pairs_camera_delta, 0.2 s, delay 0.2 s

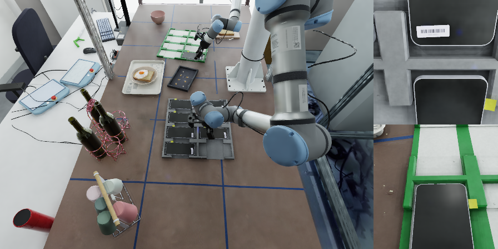R 77 -558 1594, -46 43 77, 20 -80 57, 76. L 153 49 1163, 32 55 77, 4 -82 57, 88. Camera 995, -1 -58 -82

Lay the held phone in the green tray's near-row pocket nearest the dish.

R: position x=+0 y=+1 z=+0 rotation rx=-0.5 ry=-0.3 rz=+0.0 grip=+12 | L: position x=-1 y=+1 z=+2 rotation rx=+0.1 ry=+0.0 rz=+0.1 grip=-40
